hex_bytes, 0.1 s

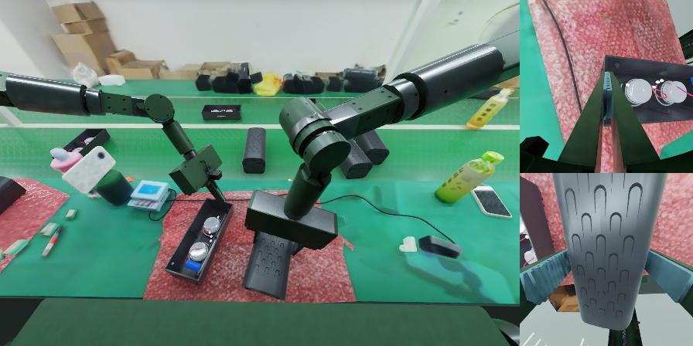R 34 411 174, -15 99 5, 96 16 -24, 86. L -126 445 331, 42 86 -30, -26 -20 -94, 0. Base. Head 0 46. Camera 527, 0 71 70, 100 1 0

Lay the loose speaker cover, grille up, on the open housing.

7846C381C80080080020B800800800800800800FFF800800800800800
